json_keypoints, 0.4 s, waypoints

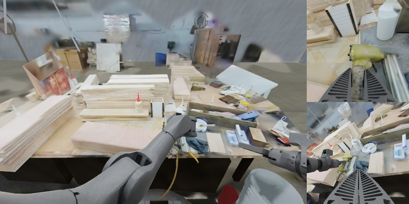R 263 -372 204, 78 41 -47, 14 -85 -51, 0. L 506 -71 49, 65 16 -74, 0 -98 -22, 35. Base. Camera -119 24 659, 86 0 -51, 0 -100 0
{"right": {"points": [169.4, -421.2, 261.3, 261.5, -363.3, 209.6, 264.2, -380.2, 199.3]}, "left": {"points": [427.8, -90.3, 138.6, 505.5, -97.7, 43.4, 505.7, -44.0, 55.3]}, "base": [0.0, 0.0, 0.000]}

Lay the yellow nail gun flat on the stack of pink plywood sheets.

{"right": {"points": [169.7, -421.2, 260.8, 261.7, -363.3, 209.0, 264.5, -380.2, 198.7]}, "left": {"points": [424.8, -90.1, 149.8, 501.3, -81.1, 57.3, 501.6, -61.5, 61.6]}, "base": [-0.1, 0.0, 0.000]}
